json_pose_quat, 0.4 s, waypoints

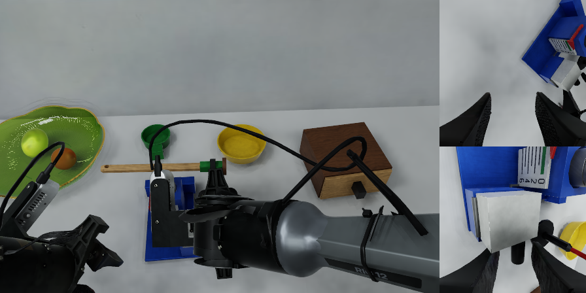R 320 33 53, 58 3 -82, 82 4 58, 35. L 220 185 92, 34 -35 -87, 62 -61 49, 47. Camera 8 25 540, 69 0 -72, -3 -100 -3
{"right": {"position": [0.320, 0.033, 0.053], "rotation": [0.207, 0.657, 0.691, 0.220], "gripper": 0.035}, "left": {"position": [0.220, 0.185, 0.092], "rotation": [0.236, 0.893, 0.371, 0.092], "gripper": 0.047}}

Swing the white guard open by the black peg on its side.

{"right": {"position": [0.322, 0.032, 0.053], "rotation": [0.206, 0.659, 0.689, 0.221], "gripper": 0.030}, "left": {"rotation": [0.235, 0.894, 0.370, 0.092], "gripper": 0.048}}
